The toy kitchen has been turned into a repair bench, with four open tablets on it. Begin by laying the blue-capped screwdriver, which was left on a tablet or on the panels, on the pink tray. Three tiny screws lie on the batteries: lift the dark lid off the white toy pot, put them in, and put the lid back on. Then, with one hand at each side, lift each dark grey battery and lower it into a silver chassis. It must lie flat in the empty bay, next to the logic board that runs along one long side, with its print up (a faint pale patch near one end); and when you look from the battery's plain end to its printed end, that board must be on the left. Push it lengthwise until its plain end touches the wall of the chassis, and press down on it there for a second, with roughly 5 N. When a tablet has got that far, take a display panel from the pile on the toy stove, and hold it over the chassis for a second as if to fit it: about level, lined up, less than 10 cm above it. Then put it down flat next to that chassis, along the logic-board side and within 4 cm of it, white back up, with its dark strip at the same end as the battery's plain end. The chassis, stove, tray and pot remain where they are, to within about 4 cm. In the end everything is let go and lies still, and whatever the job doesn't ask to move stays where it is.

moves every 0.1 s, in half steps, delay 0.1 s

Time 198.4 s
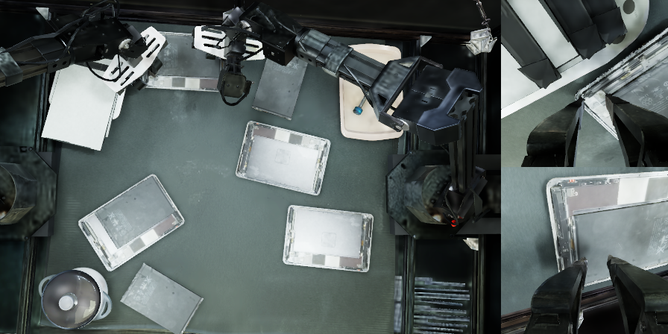C585 R492704325467594505406466503019 L455711313500600500565500576021

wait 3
R511506503499502496491 L500500500500500500493
R522512507498502492491 L500500498500500500493
R524522506498502490491 L500482502500506500491
R524532506496502491500 L500462506502512500494
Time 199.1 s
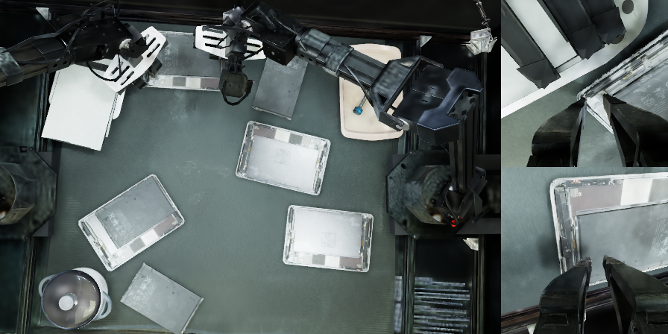C585 R494705326469595505405469503007 L455711313500600500566500575013

R515530502497502495500 L503464520502526500500
R510528499 L506468531503538497500
R505522497 L506476538503542495500
R505520497 L502486539501542498500
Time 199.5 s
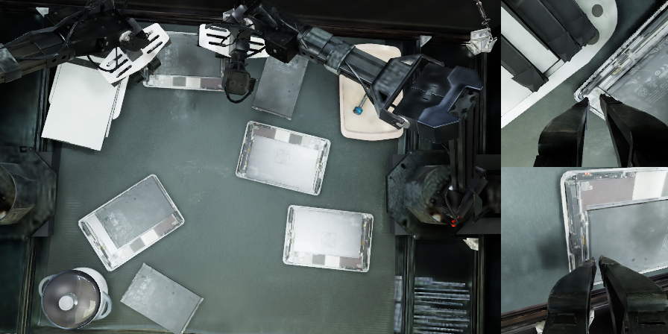C585 R496706327470595505405470504002 L455708317500600500583501556009

R505520497 L502488539501542498500
R505520497 L504488538501542498500
R504516499 L504488538501542498500
R504510499 L505488536501544498500
